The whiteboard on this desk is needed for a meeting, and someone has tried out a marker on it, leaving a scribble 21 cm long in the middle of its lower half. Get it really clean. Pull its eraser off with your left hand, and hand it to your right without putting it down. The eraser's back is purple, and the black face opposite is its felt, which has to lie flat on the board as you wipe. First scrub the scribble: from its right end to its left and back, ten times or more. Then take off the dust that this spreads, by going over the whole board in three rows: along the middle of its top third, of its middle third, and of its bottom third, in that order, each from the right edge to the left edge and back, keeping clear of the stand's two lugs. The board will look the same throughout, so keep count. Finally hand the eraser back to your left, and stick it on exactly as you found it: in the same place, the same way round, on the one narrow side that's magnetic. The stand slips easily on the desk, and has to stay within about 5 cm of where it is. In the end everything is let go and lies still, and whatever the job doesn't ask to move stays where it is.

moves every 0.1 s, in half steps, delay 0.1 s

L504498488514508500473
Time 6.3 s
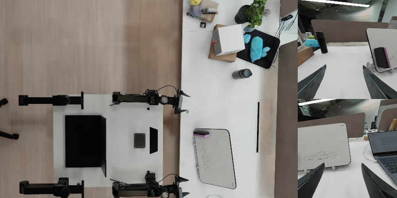C592 R567962082599509508507512401090 L570959224598507484484499401090

L506496478526518500473
L508486472534524496486
L508478468536526492500
L506480468538526492500
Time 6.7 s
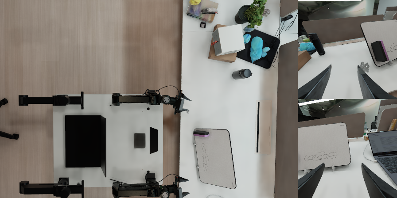C592 R567962082599509508507512401090 L571960219595513473471516406063

L506480470538526492500
L508482470538526492500
L508484470538526492500
L508484470538524494500
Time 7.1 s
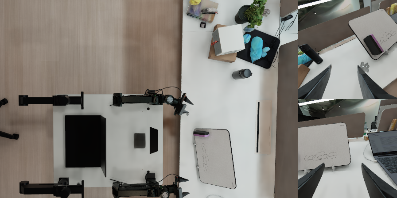C592 R567962082599509508507512401090 L573958214591518463458534416063

L508486468538526494500
L506492470538526496500
L506494470538526496500
L506492470536526496500
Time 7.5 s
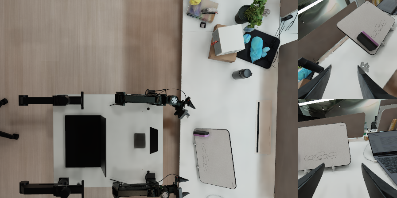C592 R567962082599509508507512401090 L574956209584527454447553434063

L506494470536524496500
L506494470538524498500
L506496474538524498500
L506496476538524498500
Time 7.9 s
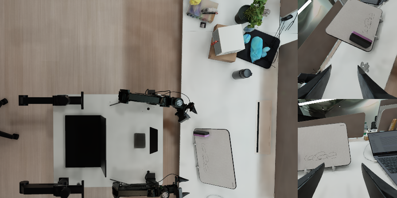C592 R567962082599509508507512401090 L576955202575539447437567461063

L506498474538524498500
L506496474538524496500
L506498476538524496500
L508498478536524498500
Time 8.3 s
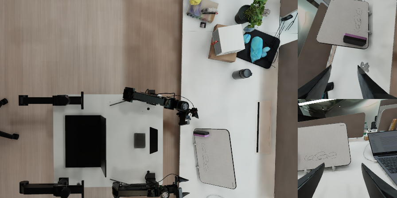C592 R567962082599509508507512401090 L577954197568549446434574485063

L508498478538522498500
L506498476538522498500
L504498476538524498500
L506500478538524498500
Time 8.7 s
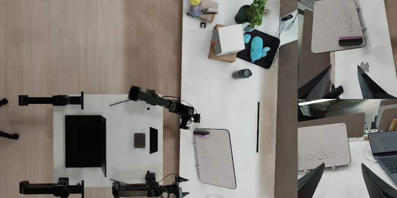C592 R567962082599509508507512401090 L579954192559563449435574516063

L506500478538524498500
L506500478536524498500
L504498480536524500500
L504498480538522500500
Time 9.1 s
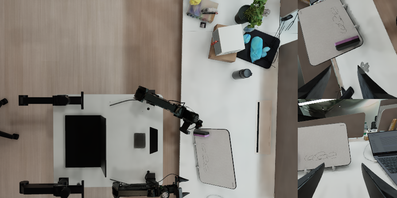C592 R567962082599509508507512401090 L581953186552573456440568542063

L504500480538524498500
L504502480538524498500
L506500480538524500500
L506498482538524500500
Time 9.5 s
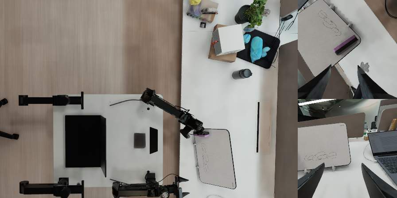C592 R567962082599509508507512401090 L583953181546582466449556566063

L504500482538524500500
L504500482538524498500
L504500482538524498500
L506500484538524500500
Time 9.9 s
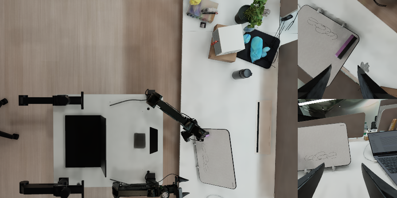C592 R567962082599509508507512401090 L584952177543587477460541582063

L506502484540524500500
L506504486540524500500
L504502486540524500500
L500500496526514500500
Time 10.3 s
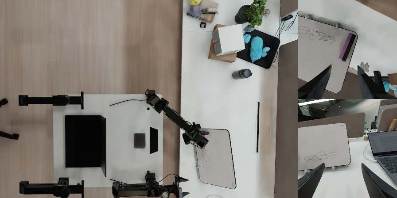C592 R567962082599509508507512401090 L587953171540591493476518595063

L500502498524514500500
L504500496524514500500
L504504494526514500500
L500502502518510500500
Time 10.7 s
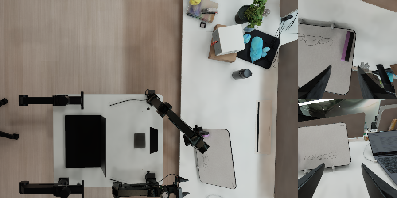C592 R567962082599509508507512401090 L588953169540592501484506599063

L500502504518510500500
L504504502520512498500
L504510500524514500500
L504506502520512500500
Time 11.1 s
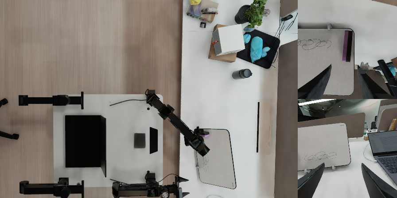C592 R567962082599509508507512401090 L589955168541591507491496600063

L500502506514506500500
L498498508508504500500
L496496508
L496496508
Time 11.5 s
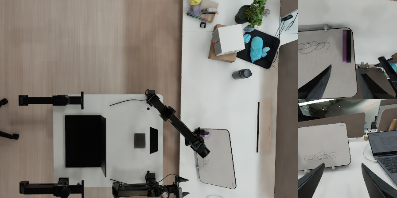C592 R567962082599509508507512401090 L590955168541591510494492599063

L496498508
L496496508
L498496506
L498498504
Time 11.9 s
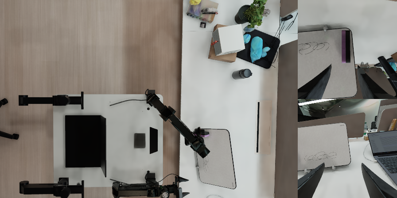C592 R567962082599509508507512401090 L590956168541591511495490599063

hold
hold
hold
hold
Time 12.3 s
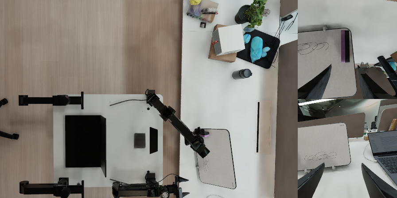C592 R567962082599509508507512401090 L590955169541591511495490599063

hold
L516522506500498498493
L534544512498496496493
L542552510498494494500
L538548504496496494500
L526534498
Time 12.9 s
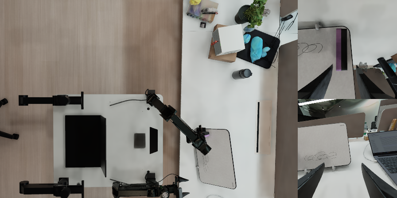C592 R567962082599509508507512401090 L595964171542590513492490599057

L518524496
L510512496498500498460
L506510496500500500460
L504506496500500500460
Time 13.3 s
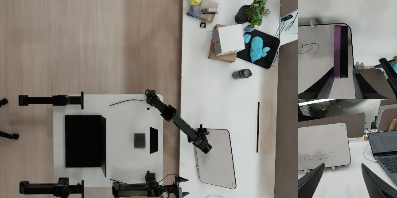C592 R567962082599509508507512401090 L597967171543589512492491599026

L502506496500500500475
L502506498500500500476
L504504498500500500476
L502504498
L488492496
L474480494
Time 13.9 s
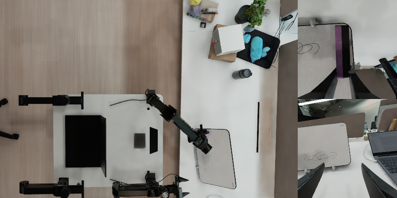C592 R567962082599509508507512401090 L597967171544589512492491599026

R500490512494492504488 L466474486486506498490
R498480524490484508488 L464466480470510492490
R498472532486478510493 L476466466460514488490
R498474534484478512500 L484472452458516488490
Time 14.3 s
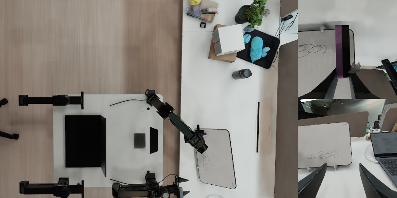C592 R567959085598514516515508401079 L590962168547588498497504600025

R498478534484478512500 L490478444458516488490
R498478534484478512500 L492478444458516488490
R500480534484478512500 L496478442458516486490
R500480536484478512500 L498476442456518486490
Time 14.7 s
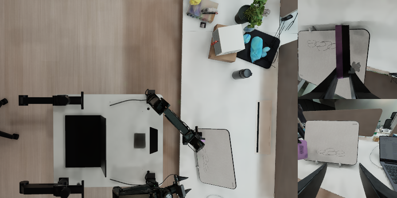C592 R567954092593523528528500404078 L588961159552581473507527596025

R500482536484480512500 L500476440456518486490
R502484536484480512500 L500474440456518486490
R504486534484480512500 L502474440456516486490
R506486534484480512500 L502472442456516484490
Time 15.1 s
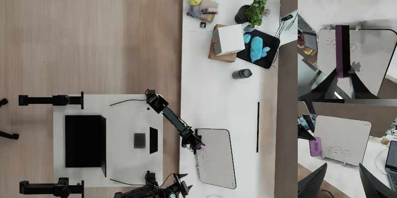C592 R567950099586534538542494409078 L588960149553568450520548586025

R508490534484480510500 L502470442456518484490
R508492536484478510500 L502468442454518486490
R510496536484478512500 L502468440452516486490
R514500536486478512500 L500472442454516486490
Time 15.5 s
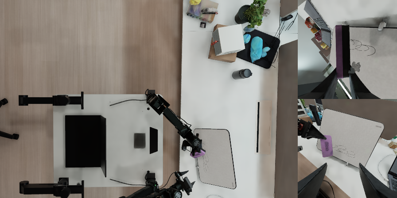C592 R569948105579543544553490416078 L588959141553551432531563571025

R508502522490486506500 L500474462468512490490
R506504518492488504500 L500470466470512492490
R510504520490486506500 L500474464470512492490
R512506520490486506500 L498480466472512492490
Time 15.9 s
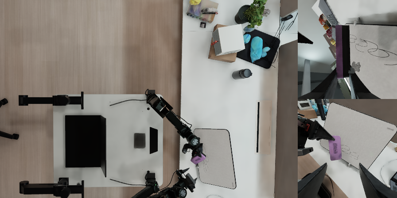C592 R572949110571552548562487423078 L589958133549533420540574555025

R504504512494490504500 L498478478480508494490
R502502510496492502500 L500476482482506496490
R504502510496492504500 L500480482482508496490
R506504510496492504500 L498484480480508496490
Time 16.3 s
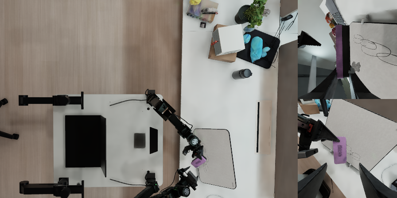C592 R574951112566556550566486427078 L589957129547524415544577546025

R506504508496492504500 L496482480480508494490
R506506508496490504500 L498480482482508494490
R504504510496490502500 L496480482482508494490
R500502506498494500500 L496482488486506496490
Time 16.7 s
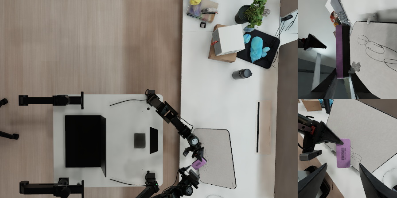C592 R575952113562559552571486430078 L589957127545516412547579539025

L496482494490504498490
R498496502 L496482496494504500490
R498496502 L496486496
L496488498
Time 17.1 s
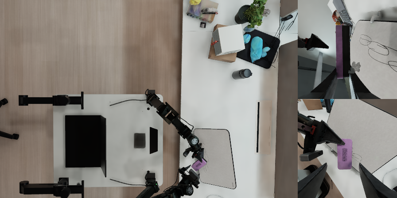C592 R575952113562559552571486431078 L589956126545514412548580537025

L496486498
L498486498
L500488498
L500490500
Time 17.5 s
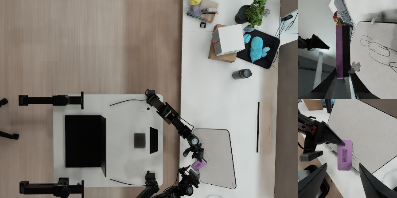C592 R575952113562558552571486431078 L589956126544513411548580535025

L500494500
L498496500
hold
hold
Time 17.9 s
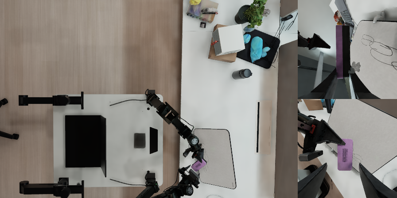C592 R575952113562558552571486431078 L589955126544512411548580535025

hold
hold
R518516510500500502492
R534534520502500502492
R542536524504502500495
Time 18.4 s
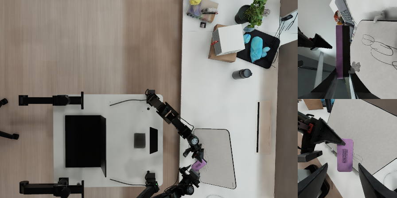C592 R578955115561559553572487432071 L589955126544512411548580535025

R540532524
R530520518
R520514510
R510506504502502500460
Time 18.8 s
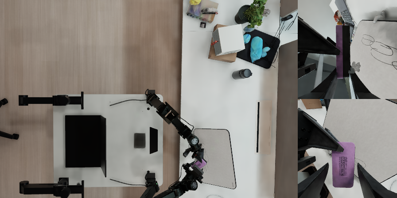C592 R583959119561558554572487432070 L589955126544512411548580535025

R504504500500502500460
R502504500500502500460
R502502498500502500460
R502502498500502500460
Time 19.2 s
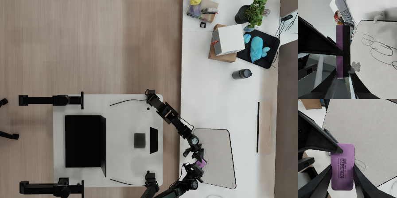C592 R584960119561558554572487432049 L589955126544512411548581535025

R502504498500502500460
L500500500500500500526
L500500500500500500526
L500500500500500500520
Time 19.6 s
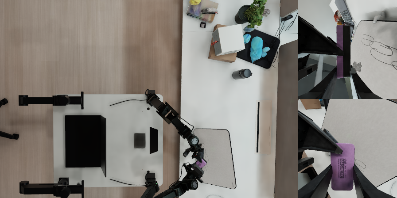C592 R584960119561558553572487431048 L589955126544512411548581535038

hold
hold
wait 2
L488498526
L476494554
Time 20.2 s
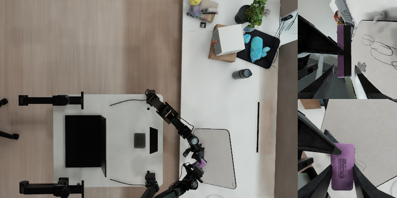C592 R584960119561558553571487431048 L588955126544512411548581535050

R506508482502508494490 L474490568500492498500
R514514462502518490490 L476490570500482498500
R518512456500520488490 L482494562502480498500
R522510456500520484490 L486494564502478498500
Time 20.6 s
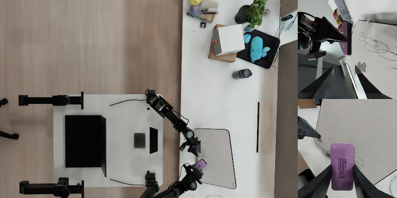C592 R585963115566556549566486427048 L583952139549512414547580537050

R522512454502520484490 L486498570502476500500
R520512458502520484490 L488502564502478502500
R524510460502520484490 L490502566502478502500
R528512458502522482490 L488504572504478502500
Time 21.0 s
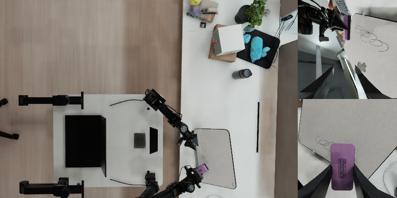C592 R588967107577550540555481419048 L579950151561510421543579543050

R526512460500520484490 L492504568504478502500
R532516468500520484490 L492506566504478504500
R538520474502520484490 L490506572504476504500
R536518476502520484490 L492506568504478504500
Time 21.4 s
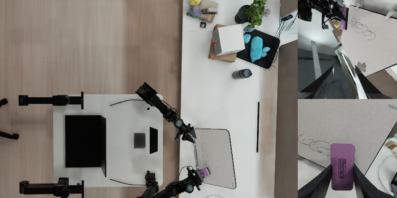C592 R594973100586543529542477412048 L576947166572509431537579549050

R530508486502514488490 L492508568504478504500
R524502496500506492490 L490508572504476504500
R520504500 L492508568504478504500
R512498500 L492508568504478506500
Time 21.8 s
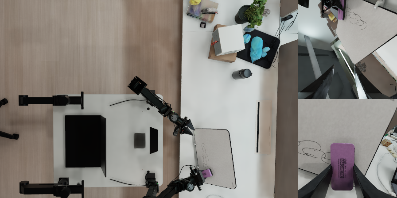C592 R598976099589539524536475410048 L573945179581508442531578554050

R508492500 L490508572504476506500
R504494498 L492510568506478506500
R504494498 L494512568506478506500
R504496500 L492512568506478506500
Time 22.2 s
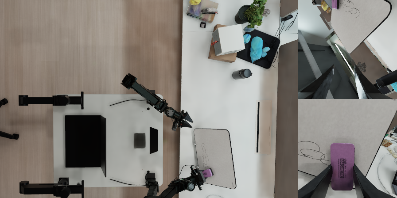C592 R598976099589539524535475410048 L571944191588508452524578557050

R502496500 L492512564506480504500
R502496500 L496514540504488506500
R502496498 L498514530504490506500
L496510530504490504500
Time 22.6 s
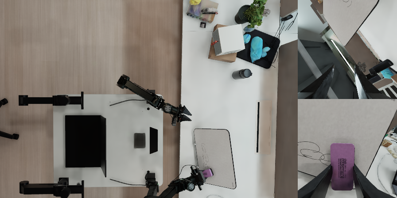C592 R599976099589538524535475410048 L570943202593509463516578561050

L496506532504490504500
L498506526504492504500
L498504520504496504500
L498504514502496502500
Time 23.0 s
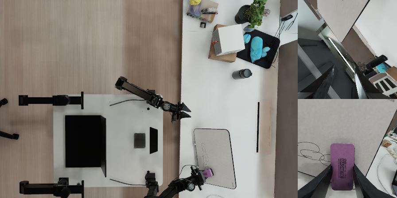C592 R599976099589538524535475410048 L569943208595510469512578562050

L498504512
L498504514502496502500
L498508514504496504500
L500506510
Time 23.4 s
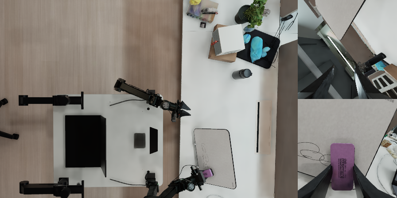C592 R599975099589538524535475410048 L568943210595509472511578562050

L500504504
hold
L500504500
L500504500
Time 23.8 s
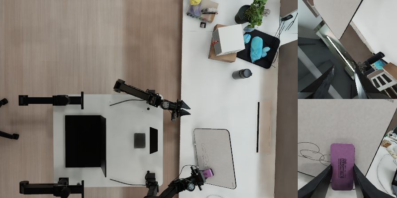C592 R599975099589538524535475410048 L568943211596510472510577562050

L500504498
hold
hold
hold
